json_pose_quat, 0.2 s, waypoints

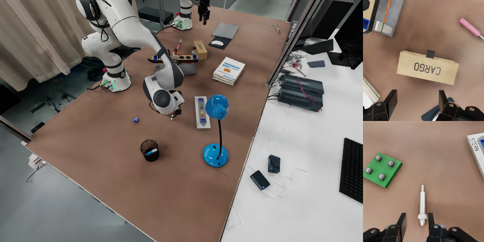R 499 -638 78, -21 45 -87, 94 35 -5, 35. L 357 109 282, 0 0 -100, -77 64 0, 64. Camera 856 -1152 849, -28 52 -81, 88 47 -1
{"right": {"position": [0.499, -0.638, 0.078], "rotation": [0.223, -0.557, -0.790, -0.128], "gripper": 0.035}, "left": {"position": [0.357, 0.109, 0.282], "rotation": [0.001, -0.427, 0.904, 0.002], "gripper": 0.064}}

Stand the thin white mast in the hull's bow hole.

{"right": {"position": [0.501, -0.628, 0.062], "rotation": [0.211, -0.556, -0.790, -0.147]}, "left": {"position": [0.357, 0.108, 0.281], "gripper": 0.063}}
